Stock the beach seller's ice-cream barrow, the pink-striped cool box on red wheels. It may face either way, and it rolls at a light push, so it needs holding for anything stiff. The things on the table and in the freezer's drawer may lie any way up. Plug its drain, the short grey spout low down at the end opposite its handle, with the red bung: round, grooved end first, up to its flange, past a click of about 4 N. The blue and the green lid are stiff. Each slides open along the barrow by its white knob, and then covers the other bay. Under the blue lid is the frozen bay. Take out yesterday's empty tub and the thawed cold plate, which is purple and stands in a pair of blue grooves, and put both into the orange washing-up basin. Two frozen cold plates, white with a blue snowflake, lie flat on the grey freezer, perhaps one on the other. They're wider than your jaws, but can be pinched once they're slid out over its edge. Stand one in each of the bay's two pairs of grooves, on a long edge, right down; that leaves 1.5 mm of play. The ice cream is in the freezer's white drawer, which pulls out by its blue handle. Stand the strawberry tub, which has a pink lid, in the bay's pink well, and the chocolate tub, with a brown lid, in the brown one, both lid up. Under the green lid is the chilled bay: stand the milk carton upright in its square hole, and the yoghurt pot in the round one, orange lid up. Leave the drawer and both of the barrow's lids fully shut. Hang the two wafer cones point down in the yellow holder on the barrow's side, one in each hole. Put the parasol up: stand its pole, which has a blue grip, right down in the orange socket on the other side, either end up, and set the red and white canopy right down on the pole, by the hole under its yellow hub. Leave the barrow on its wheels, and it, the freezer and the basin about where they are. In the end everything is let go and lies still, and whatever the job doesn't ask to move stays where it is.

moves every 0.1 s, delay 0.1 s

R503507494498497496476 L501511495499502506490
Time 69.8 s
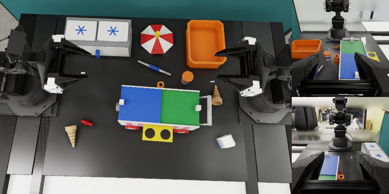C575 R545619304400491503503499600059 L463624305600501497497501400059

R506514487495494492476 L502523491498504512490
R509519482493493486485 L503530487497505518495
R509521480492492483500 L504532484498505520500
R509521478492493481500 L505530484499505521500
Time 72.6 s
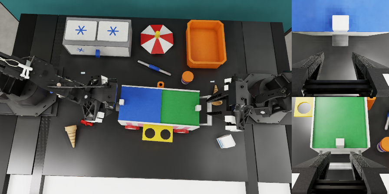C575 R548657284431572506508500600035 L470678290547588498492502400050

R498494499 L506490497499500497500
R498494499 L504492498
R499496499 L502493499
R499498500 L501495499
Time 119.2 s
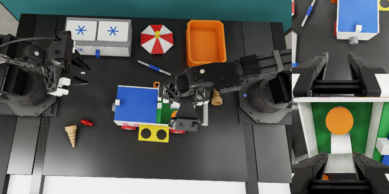C575 R529661292497600498400497507045 L461641301558582498495501400034

R516476495500500506500 L515500488501501512500
R527481490501500506500 L518500487501500513500
R529485489501499505500 L517500487500500512500
R533490487501499505483 L518502484500501514500
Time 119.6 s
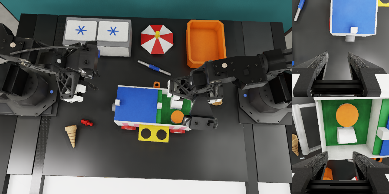C575 R536655289491600499401491507042 L467643297544590498494501400034

R536493486501500506483 L520503483500501515500
R531495488501500506490 L517502485500501513500
R529500488501499506500 L517504485500501514500
R529504491501499506500 L517505486501500515500
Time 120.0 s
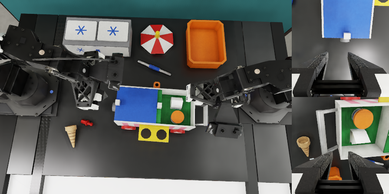C575 R545652286484599500402484508029 L472645293528596499493501400034

R522505492501499504500 L512503488500500512500
R518509493501499504500 L509504490500501512500
R515513494501500504500 L508506492500501512500
R511511495501500503500 L505504494500501509500
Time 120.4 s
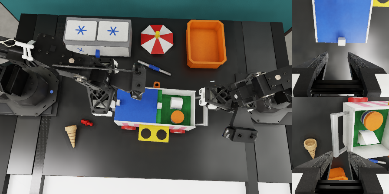C575 R552654284478598501403478508029 L476649290511599500494500400034

R506512496501499502500 L502502495500501507500
R503514497501499502500 L501502496500501507500
R502511498 L500500497500501505500
R501509498 L500500498
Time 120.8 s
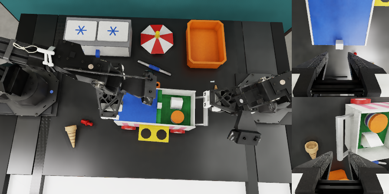C575 R553657283475597501403475507029 L477652289501600500493500400034

R501508499 L499500498
R500508498 L499502499500501500500
R500509498 L498503499
R501508498 L497503499
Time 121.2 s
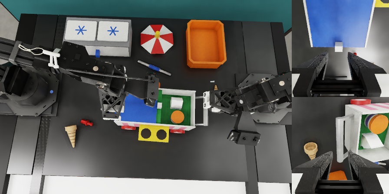C575 R553658283474597501404474507029 L478654288501600500493500400034

R501510499 L496501499
R500510499 L496499499
R500509499 L496498500
R501508499 L496498500
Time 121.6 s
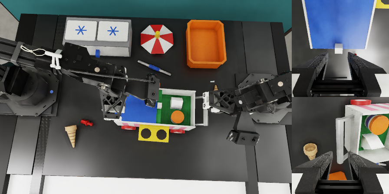C575 R553659283474597501404474507029 L478654288500600500493500400034

R501507499 L496498500
R501506499 L497497500
R501506499 L498495499
R501506499 L499496499
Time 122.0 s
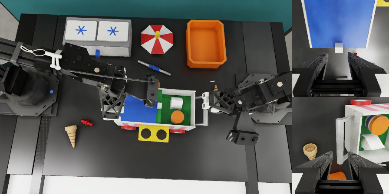C575 R553660283474597501404474507029 L477654288500600500493500400034

R501505499 L500497500
R501503499
hold
hold
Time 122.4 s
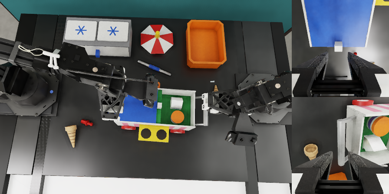C575 R553660283475597502403475507029 L477654288500600500492500400034

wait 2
R497507500 L500507500
R495512500 L499512499
R495515501 L499515499
R495512501 L499514499
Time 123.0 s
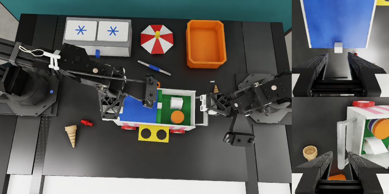C575 R552664282475597501403475506029 L477656288501600500492500400034

R496510502 L500512499
R497509502 L500512499
R497508503 L500511499
R497508503 L500512499
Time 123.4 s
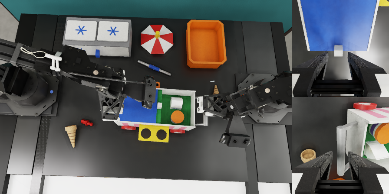C575 R551667282475597501403475505029 L477659288502600500492500400034

R497508503 L500513499
R498506503 L500511499
R499503503 L500509499
R499501504 L500508499
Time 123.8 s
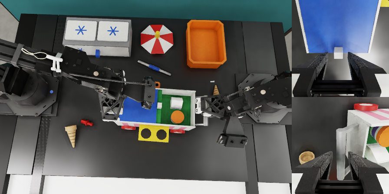C575 R551669282475597501403475505029 L477660288502600500492500400034

R499500503500502501472 L500508499500500502466
R499499503500502501472 L500507499500500502466
R499499502500501501484 L500507500500500502480
R500500501500500500489 L500507500500500502485
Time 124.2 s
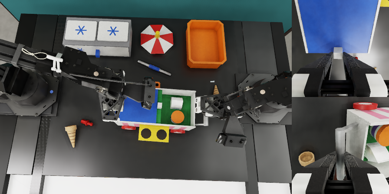C575 R550669282475597502403475507013 L477661288502600500492500400016

R500499502500500500489 L500506500500500502485
R500500502500500500489 L500506500500500502485
R500499502 L500506500
L500506500
L500506500
L500506500
L500506500
L500506500
L500506500
L500506500
L500506500
L500506500
L500506500
L500506500
L500506500
R503500500 L512506499
R506500500 L524506498
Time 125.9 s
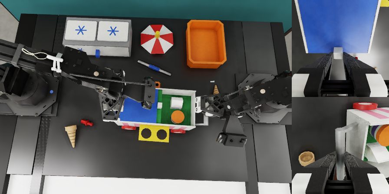C575 R552669283475597501403475506013 L479661288502600500493500400016

R508500499 L535505497
R508500498 L542504497
R504500498 L545504496
L543504497
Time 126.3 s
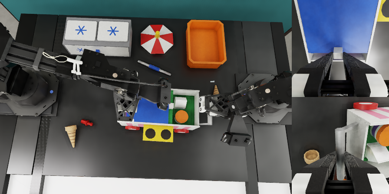C575 R555669283476597502403476506013 L490661287501600500493500400016

R498500498 L529504497
R497500498 L525505498
R497500498 L524504498
R497500498 L525505498
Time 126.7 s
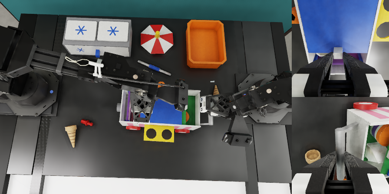C575 R555669283475597502403475506013 L501661287500600500493500400016

R498500498 L521504498
R498500498 L517504498
R498500498 L514504498
R499499498 L513504499
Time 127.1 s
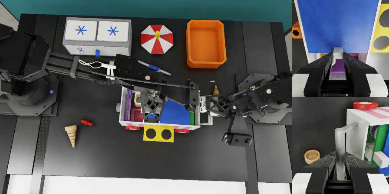C575 R554669283475597502403475506013 L506661286500600500493500400016

L512504499
L512504499
L511505499
L510504499
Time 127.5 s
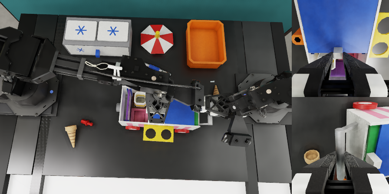C575 R554669283475597502403475506013 L509661286500600500493500400016

L507504499
L506504499
L506505499
L506505499
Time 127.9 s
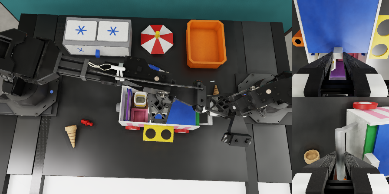C575 R554669283475597502403475506013 L509661286499600500493500400016

L506504499
L505504499
L506504499
L505504499
L506504499
L506504499
L506504499
L505504499
L505504499
R499500499500500500517 L505504499500501498518
R500500499500500500517 L506504499500501498518
R500500499500499500514 L505504499499500499515
R502500499 L501498500
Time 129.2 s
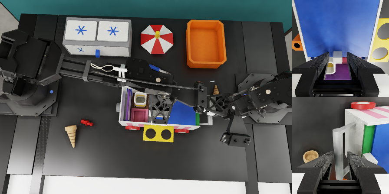C575 R553669283474597502404474508028 L510663286499600500493500400033

R502500499 L501496500
L501496500
L501496500
L501496500
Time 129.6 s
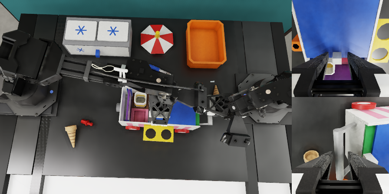C575 R554669283475597502404475507028 L510663286499600500493499400033

L501496500
L501497500
L501498500
hold
hold
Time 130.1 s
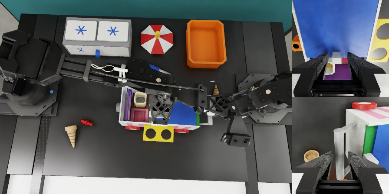C575 R554669283475597502403475507028 L510662286500600499493499400033

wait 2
L499486500
L499473501
R504487500 L489466503500500498500
R507474500 L479465506500500497500
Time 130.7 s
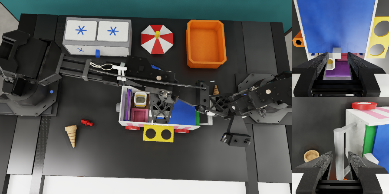C575 R554667283475597502404475507028 L509655286500600499493499400033

R501466500 L468470509500500494500
R493465500500500498500 L461479511500500492500
R489469500 L463486511500499492500
R479475503500501497485 L463491512500499492500
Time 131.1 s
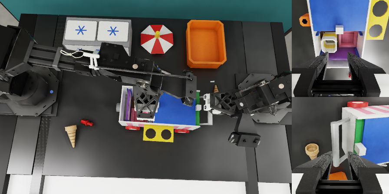C575 R553656282475597502403475506028 L499647288509600499492499400033

R469480504500501496485 L462495513500499493500
R463482505500501496491 L461496514500499493500
R474489504 L473500511500499496500
R473493504 L473501510500499496500
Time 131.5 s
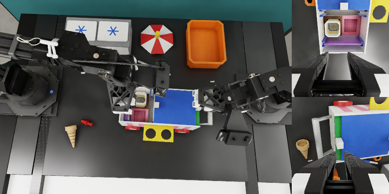C575 R543649283479598501403479506014 L487643291518598498493499400033

R467494504500501498500 L469503511500499495500
R460493505 L463501513500499494500
R471495505 L474503510501499496500
R471497504500501498500 L474505510501499497500
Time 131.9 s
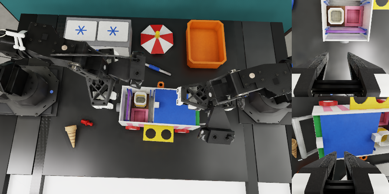C575 R531647284480598501402480506014 L476641295527596498494500400033

R466497504 L470506510501499496500
R460497505500501497500 L464505512500499495500
R471497505 L475507510
R471499504 L475508510500499498500
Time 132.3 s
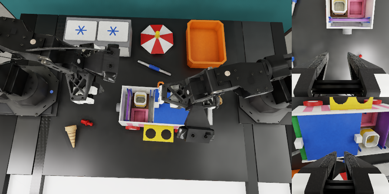C575 R520646285482598501402482506014 L467639297534594498494500400033

R466500504499500499500 L471509510500499497500
R460501505499501498500 L466507511500499495500
R472500506 L477509508
R472501505 L478510508500499499500
